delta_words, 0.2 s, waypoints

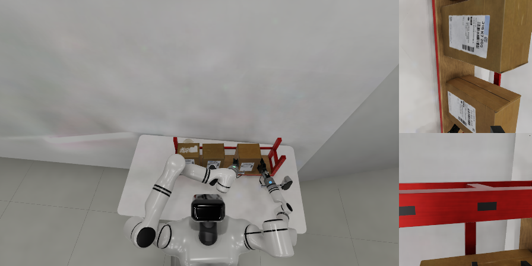R 357 1216 590, -23 17 96, 0 99 -17, 62. L 192 1053 491, 32 75 58, 1 -62 79, 0. Camera 1331, -1 83 55, 100 1 0

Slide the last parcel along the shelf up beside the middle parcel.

R left 24 down 2 near 1 tipaway 0 L right 0
